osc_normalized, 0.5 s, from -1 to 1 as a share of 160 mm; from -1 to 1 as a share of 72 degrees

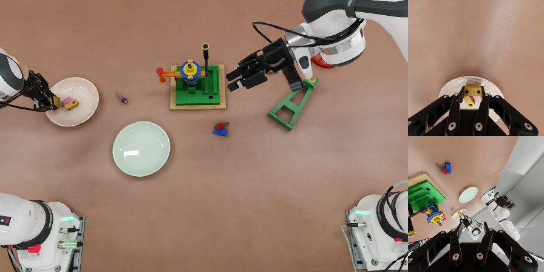R 352 -55 283, -29 86 -41, -82 0 57, 60. L 424 568 40, 0 -15 -99, 97 23 -3, 45. Camera -66 13 1039, 33 1 -94, -2 -100 -2

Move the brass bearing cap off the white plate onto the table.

[0.000, 0.000, 0.000, 0.000, 0.000, 0.000, -0.35, 0.002, 0.003, 0.152, 0.000, 0.000, 0.000, 0.89]
